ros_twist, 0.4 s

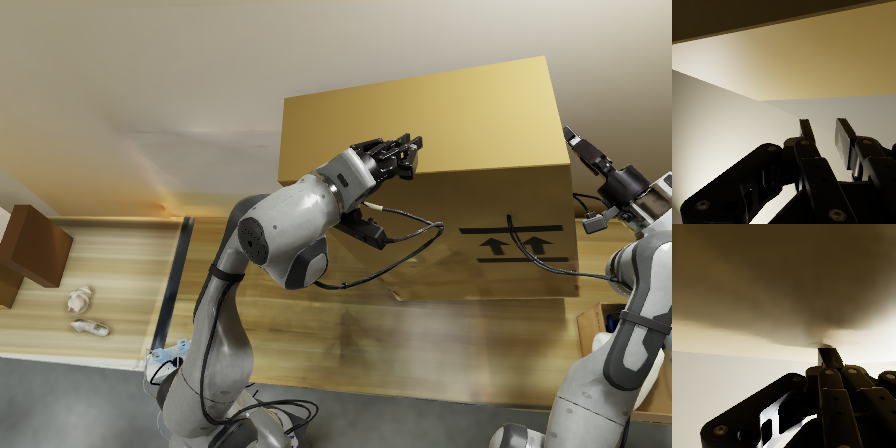R 699 -166 853, 51 85 13, -55 21 81, 0. L 519 96 940, 87 -40 -28, 29 88 -38, 22. Camera 22 -5 1626, 40 21 -89, 37 -93 -6

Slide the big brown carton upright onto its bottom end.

right_twist: {linear: {x: 0.048, y: -0.126, z: -0.047}, angular: {x: 0.16, y: 0.04, z: 0.00}}
right_gripper: {position: 0.000}
left_twist: {linear: {x: -0.107, y: 0.042, z: -0.017}, angular: {x: 0.06, y: 0.11, z: 0.02}}
left_gripper: {position: 0.082}
